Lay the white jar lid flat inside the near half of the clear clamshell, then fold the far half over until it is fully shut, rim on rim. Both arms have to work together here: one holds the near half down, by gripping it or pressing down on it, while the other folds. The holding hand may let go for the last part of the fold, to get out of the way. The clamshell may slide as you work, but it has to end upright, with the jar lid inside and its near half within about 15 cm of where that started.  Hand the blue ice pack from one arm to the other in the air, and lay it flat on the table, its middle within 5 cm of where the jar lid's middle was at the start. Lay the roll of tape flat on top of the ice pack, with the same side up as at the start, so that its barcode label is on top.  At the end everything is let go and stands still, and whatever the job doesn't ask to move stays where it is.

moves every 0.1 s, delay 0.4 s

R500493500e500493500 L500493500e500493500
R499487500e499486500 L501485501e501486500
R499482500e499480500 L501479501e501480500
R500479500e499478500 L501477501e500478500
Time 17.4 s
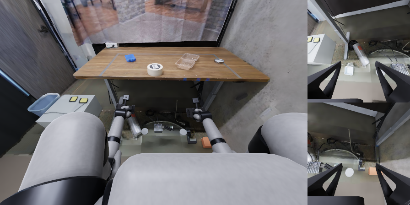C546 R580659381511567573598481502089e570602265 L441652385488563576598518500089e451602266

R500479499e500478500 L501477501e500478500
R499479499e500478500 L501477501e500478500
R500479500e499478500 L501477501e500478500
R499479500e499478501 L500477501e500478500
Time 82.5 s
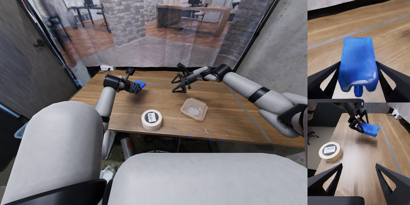C545 R529592376418558506508500600089e604556289 L471604392541565563584498446088e443591281

L519494492500519501490e484481505
L519494492500519501490e486480507
L519493493501519501490
L519493493501519500490
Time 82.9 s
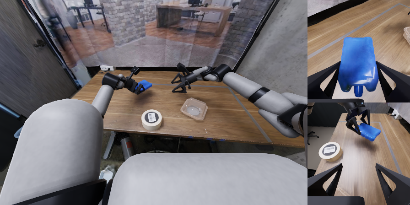C545 R529592376418558506508500600089e604556289 L480602388557564551567500426088e436585281

L519494492501519500490
L519494492501519501490
L519494492501519501490
L518493493501518501490
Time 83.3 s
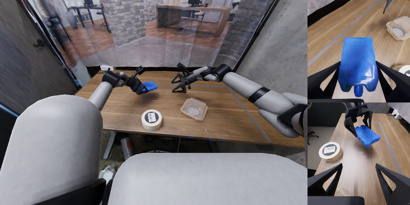C545 R529592376418558506508500600089e604556289 L488600385569564534545499411088e432579284

L514495495501515501490
L513494497502511501490
L511496497501510501490
L510497496501509501490
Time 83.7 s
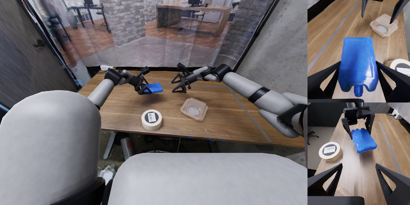C545 R529592376418558506508500600089e604556289 L495599381576564514520498402088e433574288

L508497497501508501490
L508497497501507501490
L506497499501506501490
L506498498501506501490e500490506
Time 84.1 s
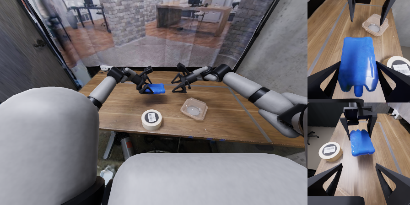C545 R529592376418558506508500600089e604556289 L500598380577564504506499400088e434572291

L507498497501506501490e500488507
L505497499501504500490
L501496502
L499498501
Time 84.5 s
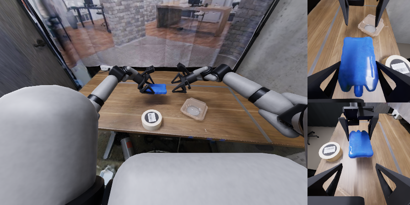C545 R529592376418558506508500600089e604556289 L502598378576565498497499400088e435570293

L500498500
L500498500
hold
hold
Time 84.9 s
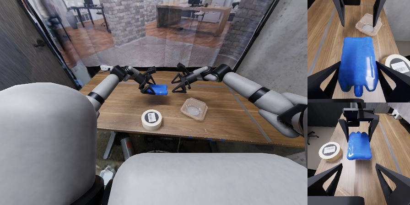C545 R529592376418558506508500600089e604556289 L503598378576565495494499400088e435568294

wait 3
R499506500500503500500
R499511500500506500500
R495517497499508501500
R494520497499510501500
R490515498499506500500
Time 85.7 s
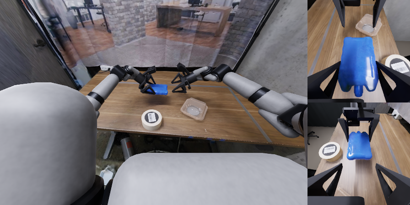C545 R529592377419558508510499600089e604557289 L504598378576564495494500400088e435568294

R488508499
R488501503
R488500504
R491500505
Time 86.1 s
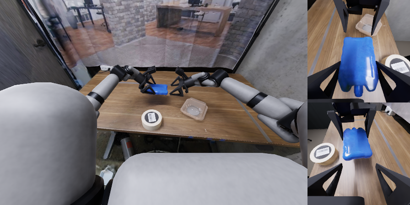C545 R527599376420558517521501598089e605560288 L504597378576564495494500400088e435568294

R493500507501499500500
R492500506501495500500
R490499504500492500500
R489498502501493500500
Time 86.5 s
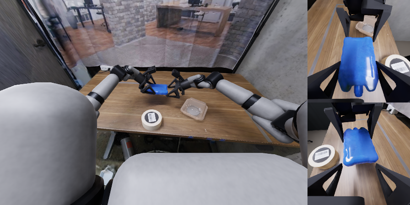C545 R522600376419557516520502598089e602561289 L504597378576564495494500400088e435568294

R489497502501495500500
R489497501501496500500 L501502499
R491497501501496500500 L501502499
R492498500501497500500 L501502499
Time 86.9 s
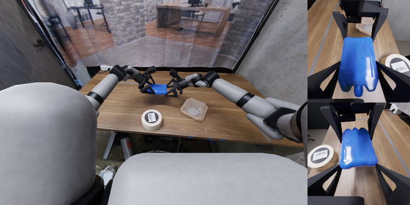C545 R519601377419558511514502599089e599562292 L503597378576565496495500400088e435568294

R492499500
R494499500
R496499501500498500500
R496499500
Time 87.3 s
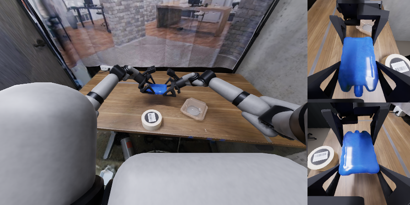C545 R516600377418557508511501599089e597562294 L503597378576565496494500400088e435568294

R498499500
hold
R500499501501499500464
R499499501501499500464
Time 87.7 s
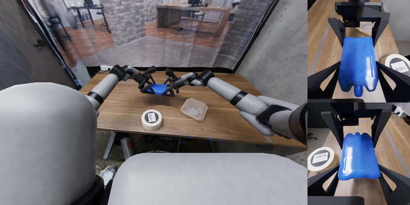C545 R514600377418557507509502600089e596562294 L503597378576565496494500400088e435568294

R499500500501499500467
R500499500501499500467
R500500500501499500467
hold
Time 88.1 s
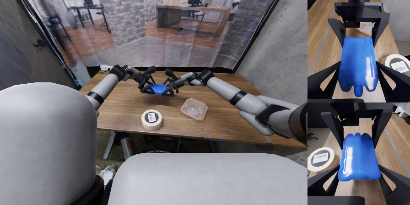C545 R514600377418557507509502600088e596562295 L503597378576565496494500400088e435568294

hold
hold
hold
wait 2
L500501500499500501514
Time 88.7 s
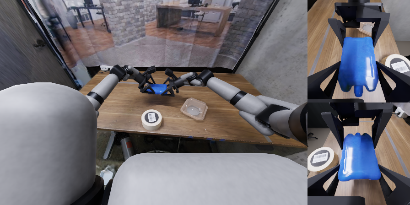C545 R514600378418557506509501600088e596562295 L503597378576565496495500400088e435568294

hold
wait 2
L499503501
L499503501
L499501500
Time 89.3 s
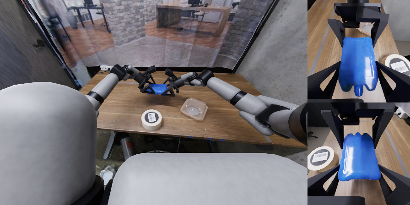C545 R514600378418557506508500600088e596562295 L503597378576565495494500400089e435567294

L497500500
L490496501
L483491502
R508501500500503500490 L475487499
R516501499500505500490 L469486496e479483491
R527501498500507500490 L472496485501501499500e475485483
R536500500500509500490 L475503479
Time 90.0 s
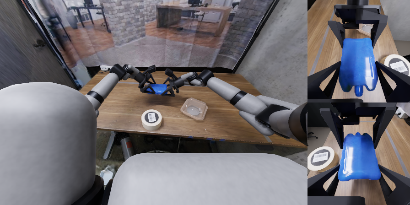C545 R514600377418557506508501600088e597562294 L502595378576565494493499400089e434566293

R537501500501510499490 L478508478
R536501499501510499490 L479513475
R536500498501509500490 L479513472500500500500
R538500498501509500490 L479514470
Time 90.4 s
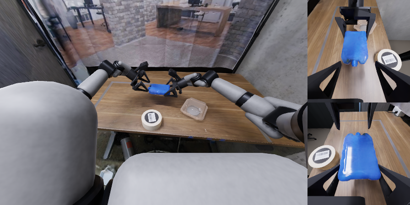C545 R522600376419557512515502599088e601561290 L492590373577564494491501400089e426561288

R526500499501507500490 L485512481
R525499500501507500490 L485511481500500500500
R528497499501507501490 L484509475e484486477
R536497499502509500490 L480512470500500499500e481479473
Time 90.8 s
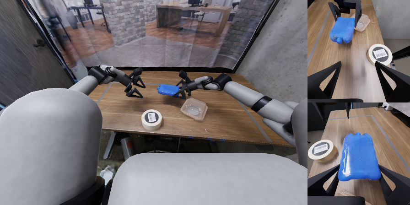C545 R537602375421558522529503596088e609559283 L484594362577563493490500400089e418560279

R528499501502507499490 L484512480
R524499498501506500490 L487511482
R528497499501507501490 L490510478501501500500
R538498499501509499490 L487513473
